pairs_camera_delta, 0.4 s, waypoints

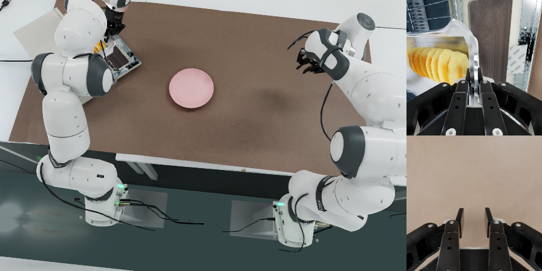R 414 -279 1187, -24 19 95, 84 54 10, 30. L -424 -425 1255, -44 57 70, 68 -30 67, 11. Camera 1166, 1 -32 -95

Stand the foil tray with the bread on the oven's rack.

R: position x=+0 y=-1 z=+0 rotation rx=+0.5 ry=-0.7 rz=+0.0 grip=-1 | L: position x=-1 y=+1 z=+0 rotation rx=-0.3 ry=+0.1 rz=+0.1 grip=+1
